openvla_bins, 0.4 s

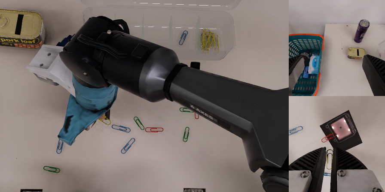R -85 26 676, -13 32 94, 46 -82 35, 10. L -328 -77 387, -5 -55 83, 100 -1 5, 94. Camera 699, 7 -34 -94

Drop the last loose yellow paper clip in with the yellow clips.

161 114 127 135 132 143 15 128 128 128 128 128 128 255
